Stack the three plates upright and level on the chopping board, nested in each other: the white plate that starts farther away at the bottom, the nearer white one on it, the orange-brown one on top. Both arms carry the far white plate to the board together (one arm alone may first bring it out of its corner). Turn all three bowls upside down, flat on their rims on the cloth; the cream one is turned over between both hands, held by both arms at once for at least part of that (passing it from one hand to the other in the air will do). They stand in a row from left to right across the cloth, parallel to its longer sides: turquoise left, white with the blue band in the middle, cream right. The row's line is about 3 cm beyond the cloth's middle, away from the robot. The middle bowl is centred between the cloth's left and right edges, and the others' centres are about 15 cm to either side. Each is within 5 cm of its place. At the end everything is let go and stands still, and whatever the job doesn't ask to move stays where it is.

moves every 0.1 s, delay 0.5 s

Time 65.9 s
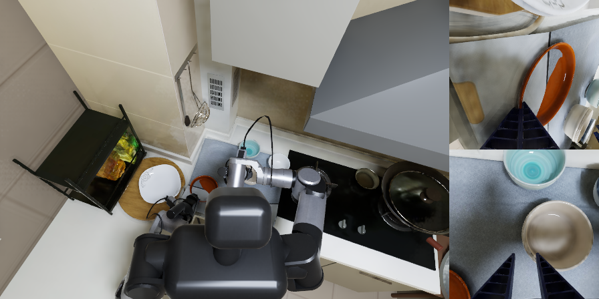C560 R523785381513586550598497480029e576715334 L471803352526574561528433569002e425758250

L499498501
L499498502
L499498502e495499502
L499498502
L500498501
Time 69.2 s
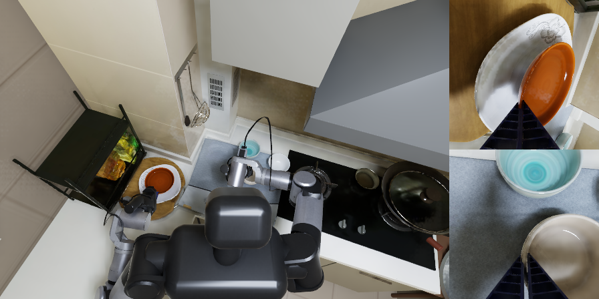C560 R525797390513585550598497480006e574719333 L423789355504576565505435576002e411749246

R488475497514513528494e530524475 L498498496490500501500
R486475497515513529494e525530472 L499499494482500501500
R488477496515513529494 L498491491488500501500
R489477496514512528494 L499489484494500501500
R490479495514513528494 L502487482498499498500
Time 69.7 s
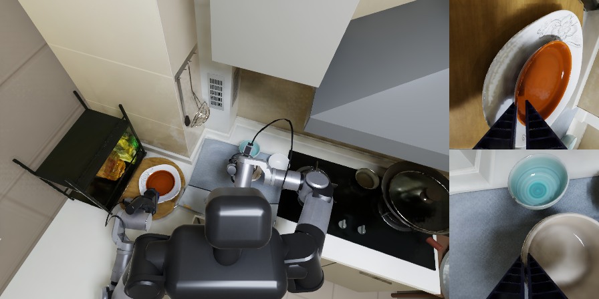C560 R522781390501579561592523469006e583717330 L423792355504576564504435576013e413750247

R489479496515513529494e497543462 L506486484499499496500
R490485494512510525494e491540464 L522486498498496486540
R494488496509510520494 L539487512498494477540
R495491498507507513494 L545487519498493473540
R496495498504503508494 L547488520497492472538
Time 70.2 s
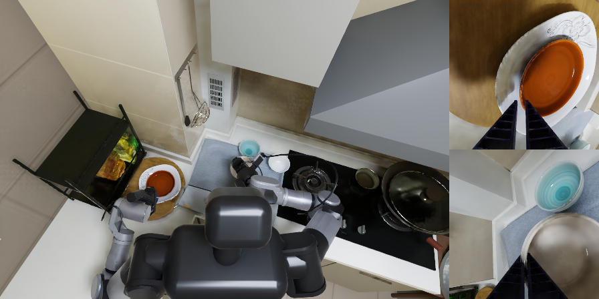C560 R517767391485552584557574464006e594731316 L423788349504587549505451587013e407749256

R499498499502501504494 L547488521497492472525e513510519
R498499499 L548488521496493472510e515510516
L548490520495494472500
L550489521495493471500
L549489521494493472500
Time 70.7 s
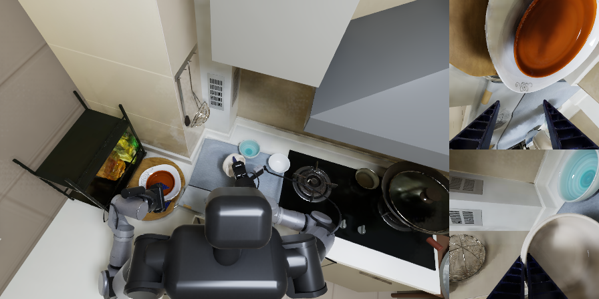C560 R513760390486528595520595475006e590746302 L441781352531583547480457588067e411753261

L550489521494494472500
L550489521493494472500e522507507
L549490520492494472500e519504504
L542494515493495477500
L536495513494496480500
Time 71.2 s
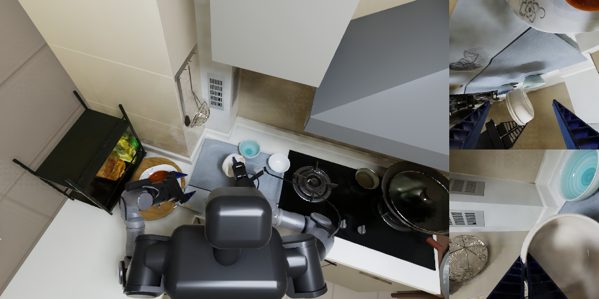C560 R513760389486526595518595476006e589747301 L467774362563561548451484586085e422759270

L524496509497498487500e504501501
L515499505498499492500e491499500
L506503501498500497500
L503504498
L501503499
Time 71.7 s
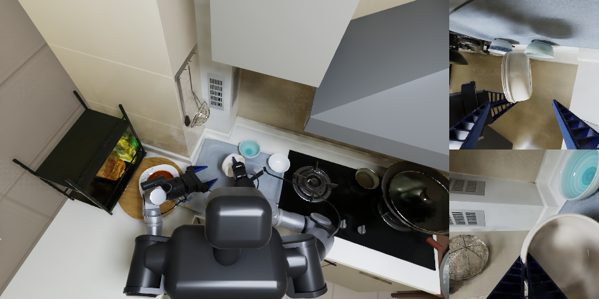C560 R513759389485526595518596477006e589747301 L491767372580532550442520579085e435763273

L501502499
L501502499
L501502499
L501502499
L501502499
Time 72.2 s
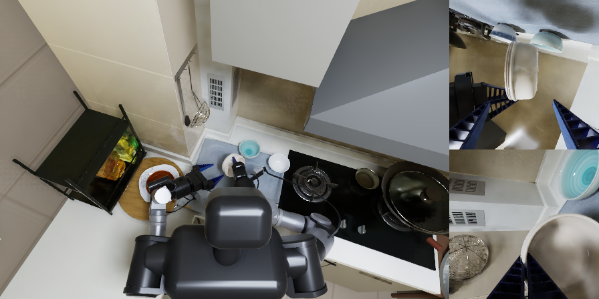C560 R513759389485526595518596477006e589747301 L496766375582525551443528578085e436763274

L500502499
hold
L505505502500499501500
L510508505
L518509509501500500500e495499507
L521511513502499501500e492498511
L520510510
L517507509
L511503507e492497511
L507502504e484496509
L503503501499501501460
L502501500499501500460
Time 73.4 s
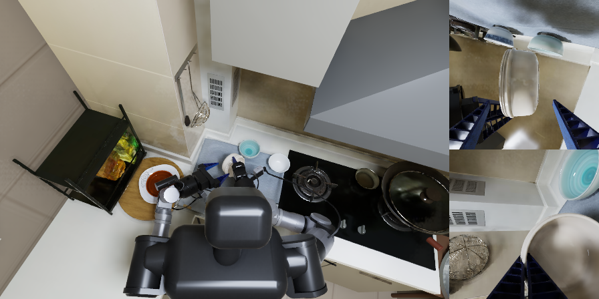C560 R513759389485526595518596477006e589747301 L503770379581526553441526577085e435763276

L500500500500500500460
L500500500500500500460e492498502
L500501500500500500460e492498502
L500501500500500500460
hold
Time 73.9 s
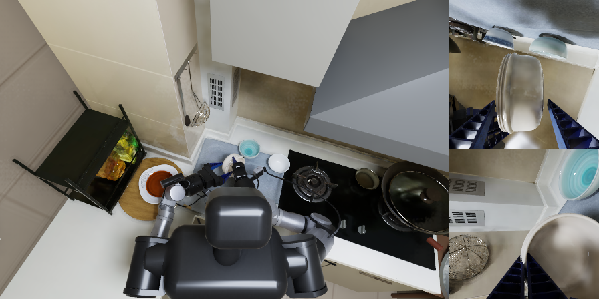C560 R513759389485526595518596477006e589747301 L507772381581526553442526577062e432762280

hold
R500500500500500500520
R500500500500500500520
R501499494499500500514
R502497488 Le488496504
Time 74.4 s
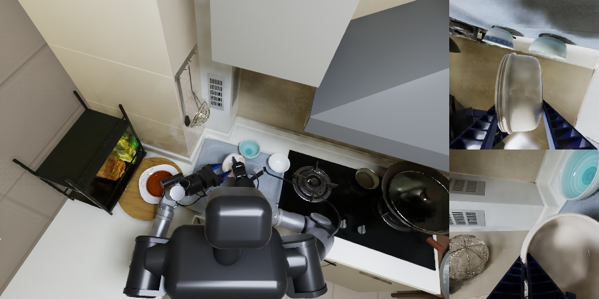C560 R513759389485526595518596477006e589747301 L507772381581526553442527577054e430761281

R506497479499500499500 Le485495504
R509496474498500497500
R516501483493500491505 L503498499503502501490
R522504494489500486505e506490511 L503499499506504503490
R531503509486501480500e502483525 L506502498512508506490
R535506517483501475500 L509503496517511509490
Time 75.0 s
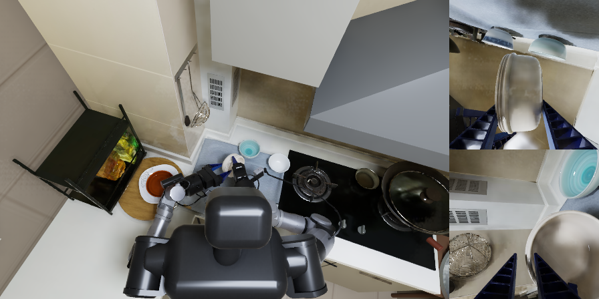C560 R513757386485526595518596477024e590747300 L507772381581526553441527577054e428760281

R537505522483500474500 L512505495521514512490
R536508522482499475500 L514505495525517514490
R536511522481498475500 L515506495526517514490
R534514521479497476500 L515506495526517514490
R532518520478495477500 L517505495525517514490
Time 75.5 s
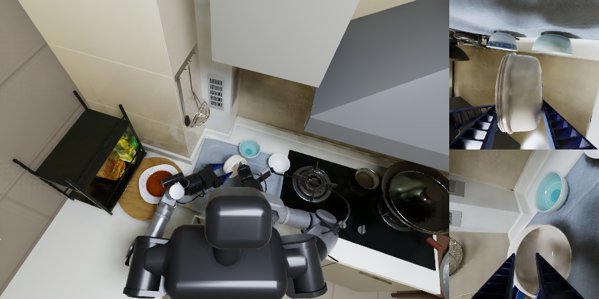C560 R524761381495549587541581457029e592742305 L509773380584525549448510585054e427759284

R528520519477494478500 L520503496525517514490
R527523516476494478500 L522502496525517514490
R526524516475493478500e465471525 L525501496525517515490
R524521514478494481500e463473521 L528500497525517515490
R522515514483495484500 L531499497525517515490
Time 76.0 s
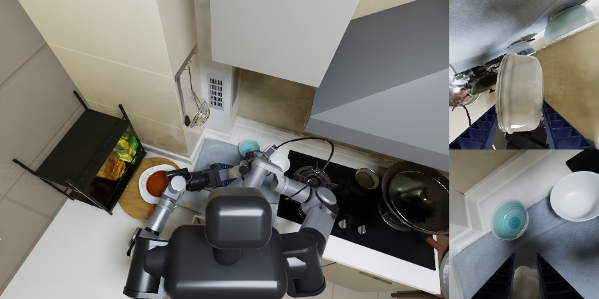C560 R541768391518575563573533440029e587727323 L517776377590527534480457588054e428757293

R515513509487497489500 L532498498524517516490
R511509505491499492500 L532497497524517516490e512482528
R507503502496500496500 L528497498521514513490
R503500500 L522499499517511510490
L516498499511507506490
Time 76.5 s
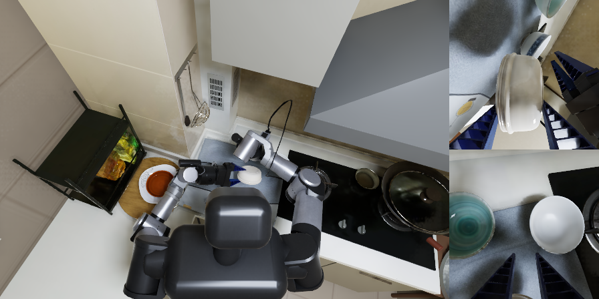C560 R553780399541585532584479450029e572715334 L529778375589539521522421557054e432752305

Re500492502 L511497499507505504490
Re500492502 L505498500504502502490
R503498502 L503498500
L502498500e498497503
L502498500e498497503
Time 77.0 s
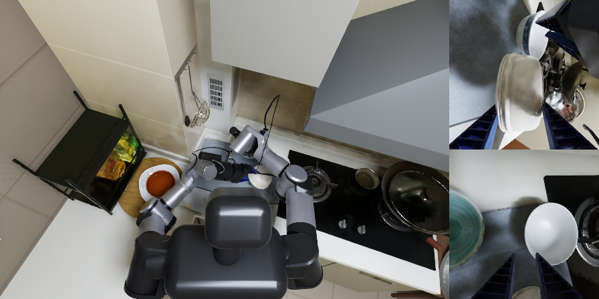C560 R557783401548584524583466455029e562713337 L542779373583553517551415516054e438745316

L500498501
L500498501
L501498501
L501498501
L501498501
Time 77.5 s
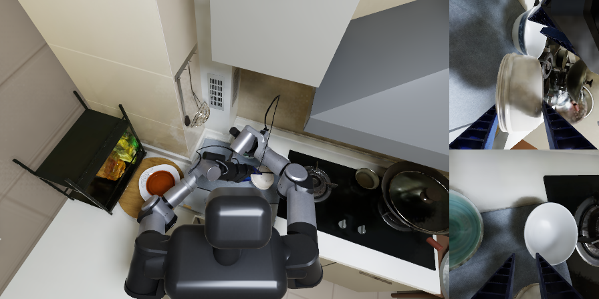C560 R557783400548584524582466455029e562711337 L544779373582555517554416510054e439744318

L501498500
L501498500
L501498500
L501498500
L500498501
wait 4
R503505503 L508503499
R507510505 L516508498499500499490
R511518506 L524514494
R514525507 L525519494499500499490
R513523505 L516520495
R511519503 L505519497e503498502
R507514502 L501513499499499501537e497495505
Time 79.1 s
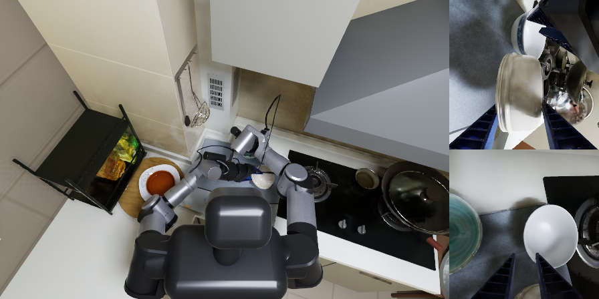C560 R558784402548584524582466454029e562712337 L546779373582554517553416510054e440743318

R504510500 L500507500500500501537
R501505500500499499471 L499507498499501505530
R500503499500499499471 L496512498498500510510
R499502498499499500485 L493512496498501512500
R499502498 L490513495498501512500e499486512
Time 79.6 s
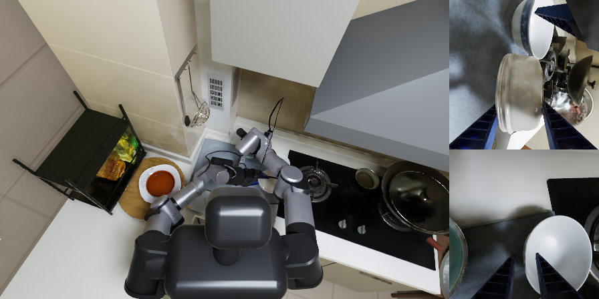C560 R564794405548584524582466454029e559715336 L554787371583553517552415512057e447744318

R499501498 L485508495499501507500e489490508
R499499498 L481504494500501503500
R499487499 L478497493
R499476499 L477492491
R493467501502499508496 L477482497497497496500
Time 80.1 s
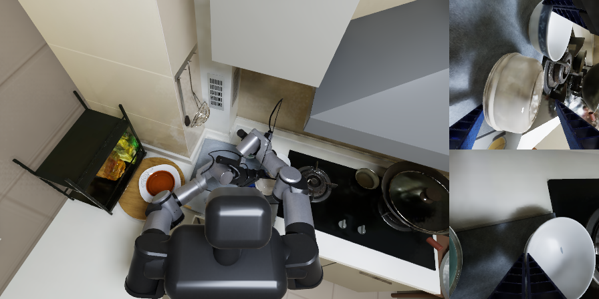C560 R565795405548584525582466455004e559715336 L551792371575564515563423514090e447741321

R487465500502497517496 L477475503494494491500
R484463499503494525496 L476470511490488484487
R478464497504493531496 L476467517487483479487
R477465496505493534496 L475470519486481477493
R477468494504493534496 L476471519487481476500
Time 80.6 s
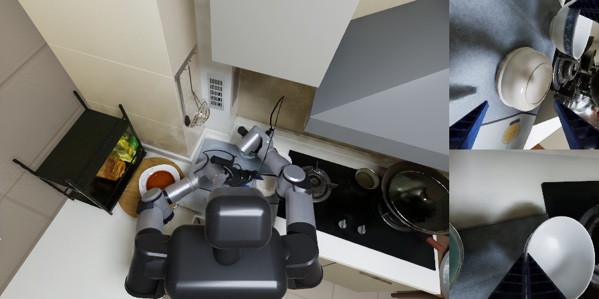C560 R565788405546585524583468455004e564713336 L541789369573567515565426515090e437739322

R479472490504494534496 L476476517488481476500e493525464
R478474488504495534496 L476478515489481476500e500526462
R479479484503495533496 L483484510491486481500
R479481482502495534496 L488490507494490487500
R484486484501497529496 L494495503497495494500
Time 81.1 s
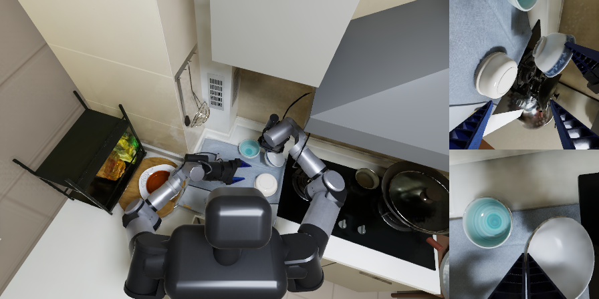C560 R554769404495594533592518464004e591708329 L530772377587542524529415544078e424743313

R487489488501498524496
R489493491501498517496
R495497495500500510496
R497498497500500504496
hold
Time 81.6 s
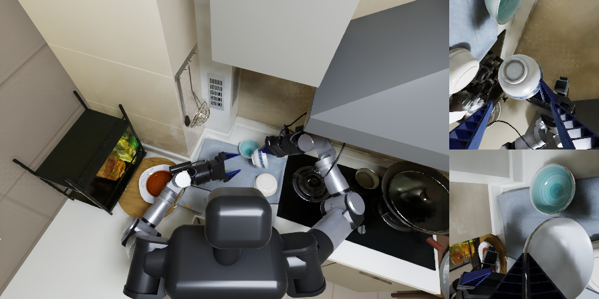C560 R542756396437569535566571476004e605716315 L521762383589518543487421560078e423752299

Re497505500
Re497505500
hold
hold
hold
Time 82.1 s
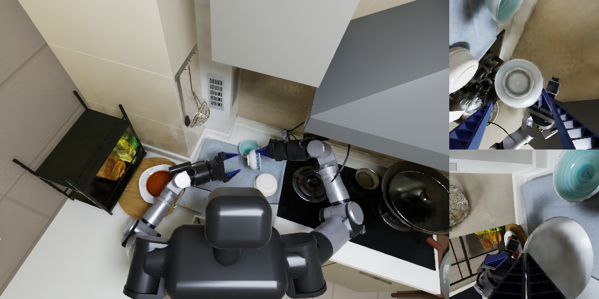C560 R538753393423554535550584479004e606723310 L520762383588518543486421560078e423753299

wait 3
L505502503500500501500
L510504506499500504500
L518505508499501504500
L522506510500502504500
L521506509
L517504507
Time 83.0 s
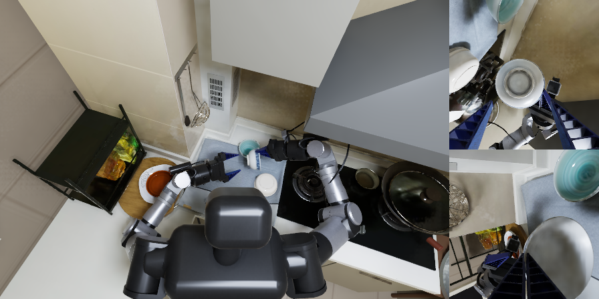C560 R538753393423554535549584479004e605724310 L520763384588518543487421560078e423752299

L512504505
L508503503
L504502501501500500460
L503501500501500500460
L502501499500500500460
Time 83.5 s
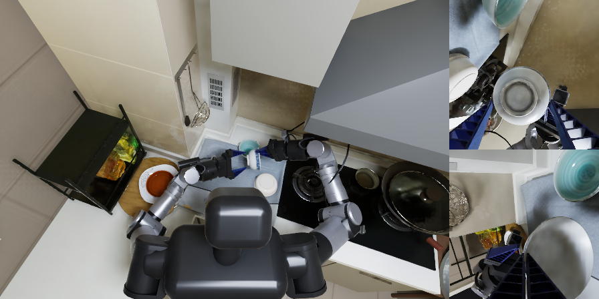C560 R538753393423554535549584479004e605724310 L529765388588524542492421561078e428751306

L502499500500500500460
L502499500500500500460
L502499500500500500460
L502499500
L502499500
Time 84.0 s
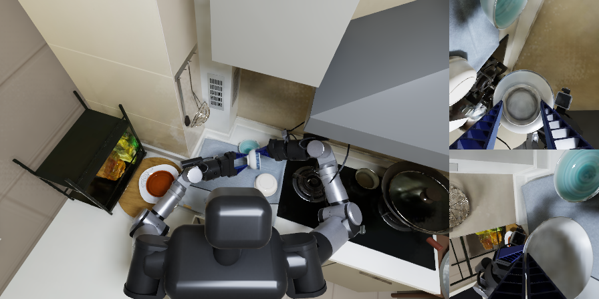C560 R538753393423554535549584479004e605724310 L531766389588524542492421561050e431751307

L502499500
L502499500
R500500499500500501522 L502499500
R500500499500500501522 L502499500
R507495498500500500515
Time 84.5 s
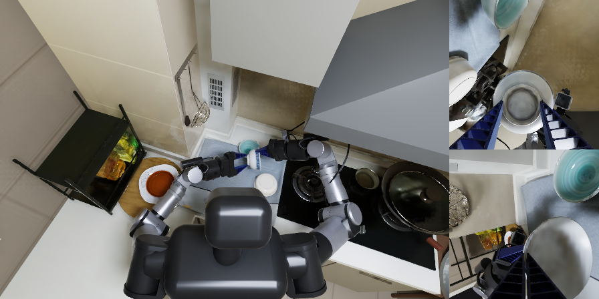C560 R538753393423554535549584479004e606724309 L531766389587524542492421561050e431751307

R513490496
R522489497502500497500
R526490498503500495500
R522504511506499487505 L499502499503503506490
R516520523509498479505 L498504498505505513490
R509531531512497474500 L495505497508507522490
R507538536513496472500 L495506495511510528490
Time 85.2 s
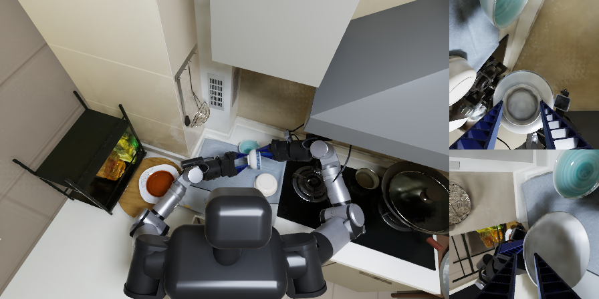C560 R541751391423554534550584479025e607723309 L531766389587524542492421561050e430750308

R502544533512495472500 L495505495513512531490
R502546531512496472500 L494506494513513533490
R500542525510496476500 L494506495513513534490
R499536520508497480500 L494506496513512534490
R500523514506498487500 L494505496513512533490e525476522
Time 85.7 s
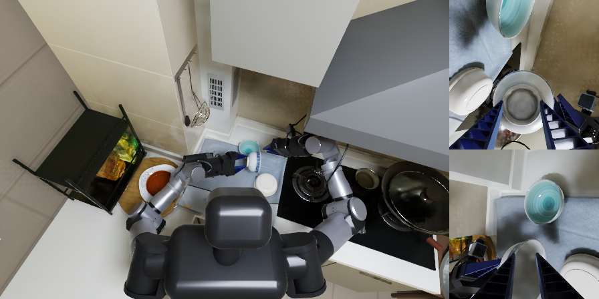C560 R550761400444572541577564492029e606718313 L530769388583541538517417553050e428744314

R499513509503498493500 L496504495513513533490e531479519
R502504507502500497500 L495505496512513533490
R500499503e497504500 L494505498512512534490
R501497503 L493504499511510530490
L495503498510509525490
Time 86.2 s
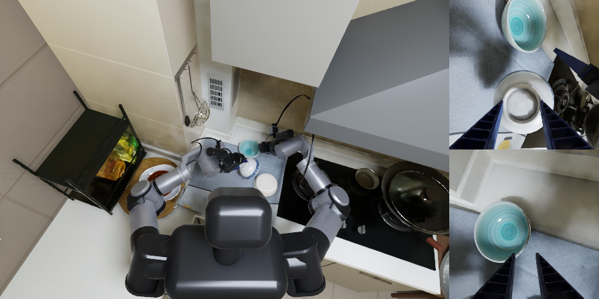C560 R552783413476583551597524506029e596721321 L526774386553576538574437524050e433728328

R501499502 L495503500506506517490
R502499501 L498502499503504510490
R501499501 L496500501502501504490
hold
R502499502
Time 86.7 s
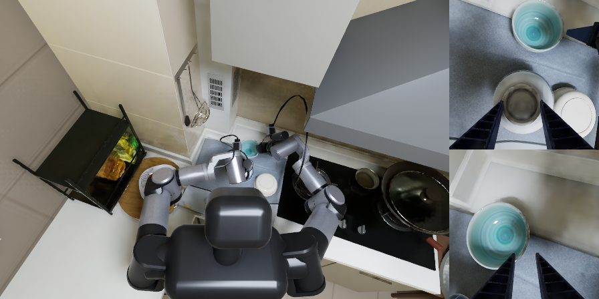C560 R551785415479583552598520507029e593722322 L523776384514586549599486495050e450717335

R501499501
hold
hold
R501499501
R501499501
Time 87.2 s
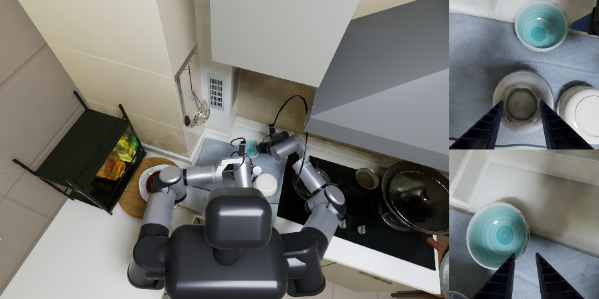C560 R552785415479583552598520507029e593723322 L523777384506584553599499490050e456715335

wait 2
R500505505 L499509502499499501490
R500510510 L497518505498499501490
R497516515500500499500 L497527505497500501490
R495520518 L496529505497500501490
R495520515 L498524502
R497517511 L499518500
R497511508 L501510499500500500529
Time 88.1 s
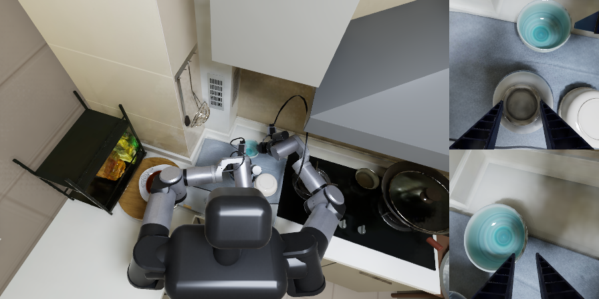C560 R552787416480582553598520507029e592723323 L522779385505585553600499491050e456716335

R497507505 L501505499500500500529
R498503503501500500471 L502500498500500500523
R498501501500500500471 L501498497499500500505
R499501500500500500485 L501487491499500499500e493490505
R499501499 L500476487499500497500e488486506
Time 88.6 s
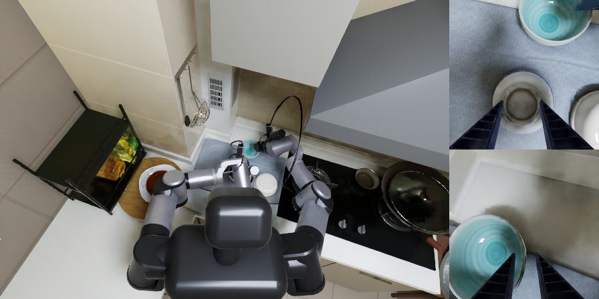C560 R550796423480583553598519507029e583724327 L520790387504586550600500491052e457720333

R499499499500500500495 L497470489496500488500
R500498499500500500495 L496468490492498478500
R501486500 L493467493489495472500
R500474500 L495467492487495468500
R495469494501501509495 L493467495487495467500
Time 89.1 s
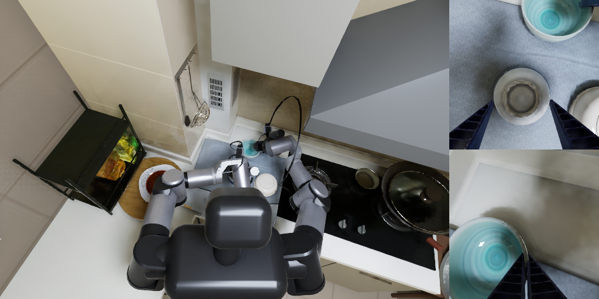C560 R550797424481582553598519507005e581724328 L520787384505587549600499492077e454719334

R489470487501502517495 L493469494488494467500e455525472
R490479476500503526495 L492470495489493467500e463530467
R485481470501504533495 L492471494489492466500
R489484468501506534495 L491473495489491467500
R486483467501505534495 L492476494490492468500
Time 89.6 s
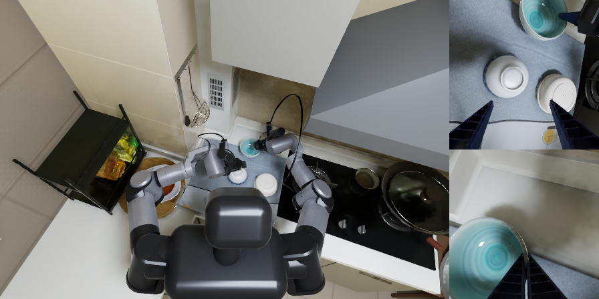C560 R549791423479582553597521506005e584724326 L517771379542585533589455503077e430719331

R488483467501506534495e505537450 L493480496492493474500
R487484466501507535495e493541448 L494484497493494479500
R487485466501507535496 L497488498496496486500
R488486466501508534496 L498494500498497493500
R488487466500508534496 L500495500500499496500
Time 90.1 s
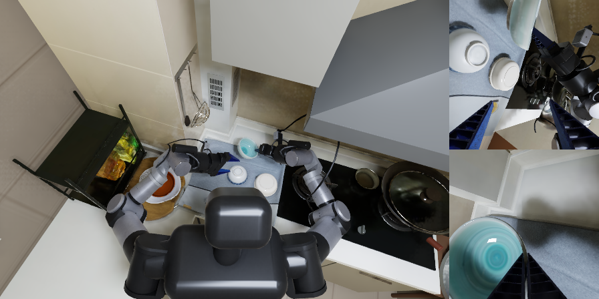C560 R542779409444559557573569501005e598733309 L514755376582552525545415527077e412733315

R488488466500508534496 L501498500e504505498
R490490470500507529496
R491492474500506524496
R495493484501504516496
R496497490500502510495
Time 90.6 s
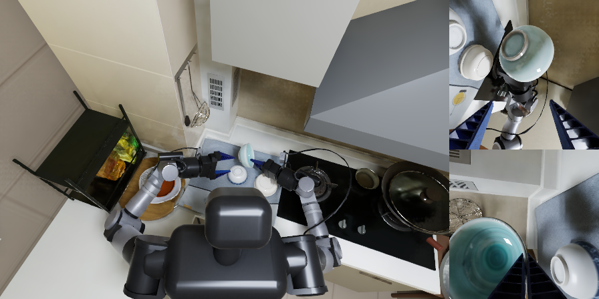C560 R534771391427514567517599498005e592752283 L511749374591531528519409538077e409741304

R499497496500501505495e500500496
Re505499499
hold
hold
hold
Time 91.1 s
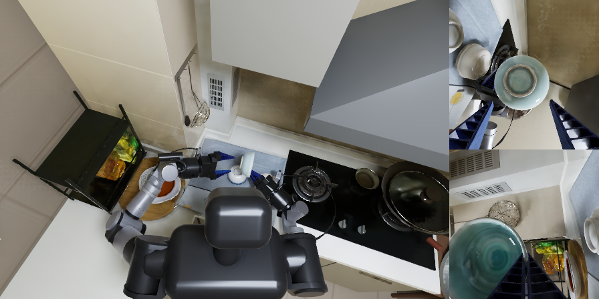C560 R529766378434482573475597501005e574761267 L512749374591530528518409538077e410742304

hold
L504503502499500499500
L509506505499500497500
L517508506499501496500
L521510507498500497500
L520508506
L517506505
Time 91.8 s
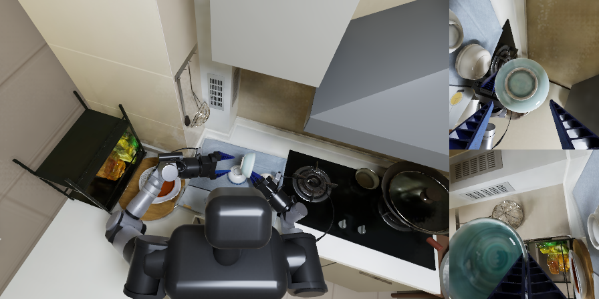C560 R528766378435480574472596501005e574761266 L512749374591529528517409538077e411743304

L512503503
L508502501
L504501501500501500460
L502501500500501500460
L501500500500500500460
